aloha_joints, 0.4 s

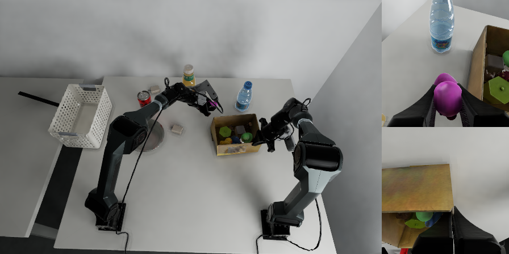R joints -8 101 -64 28 68 63, 286 -244 92, -8 43 -90, -99 -12 3, 3. L joints -29 129 -105 -46 40 62, 454 -61 106, 28 -67 -69, -90 -43 6, 30. Camera -167 -8 939, 52 3 -85, 5 -100 -1
[-0.509, 2.260, -1.829, -0.806, 0.692, 1.082, 0.32, -0.143, 1.763, -1.124, 0.482, 1.181, 1.103, 0.04]

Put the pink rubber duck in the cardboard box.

[-0.505, 2.238, -1.834, -0.804, 0.679, 1.075, 0.00, -0.143, 1.763, -1.124, 0.482, 1.181, 1.103, 0.00]
